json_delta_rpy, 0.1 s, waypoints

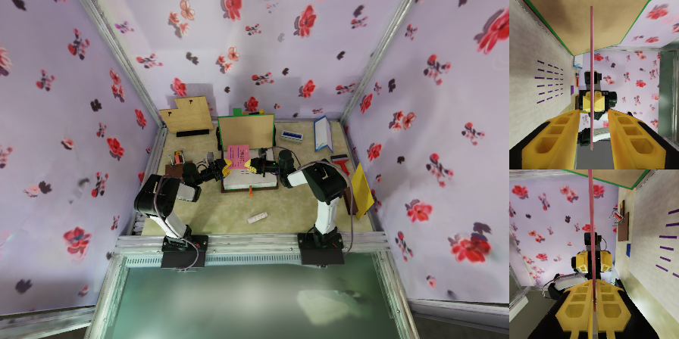R 317 22 171, 10 100 -1, -2 -1 -100, 2. L 319 104 173, 45 -89 -1, 3 0 100, 34. Camera -167 -2 963, 50 -1 -86, -2 -100 0

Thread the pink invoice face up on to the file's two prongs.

{"right": {"position": {"x": -0.8, "y": -0.4, "z": 0.1}, "rotation": {"roll": -0.4, "pitch": -0.8, "yaw": -0.1}, "grip": 0.00}, "left": {"position": {"x": 5.4, "y": -4.1, "z": 5.6}, "rotation": {"roll": -0.5, "pitch": -0.9, "yaw": 0.6}, "grip": 0.00}}
